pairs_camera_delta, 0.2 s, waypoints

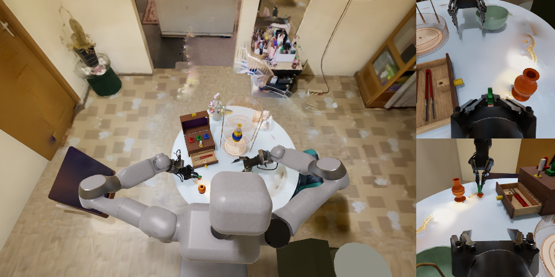R 157 188 1352, -83 35 44, -11 -87 48, 73. L -56 239 1346, 66 38 65, -4 88 -47, 9. Camera 1331, 0 -48 -88

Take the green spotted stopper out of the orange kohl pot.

R: position x=+0 y=+0 z=+0 grip=+1 | L: position x=+0 y=+0 z=+0 grip=-9
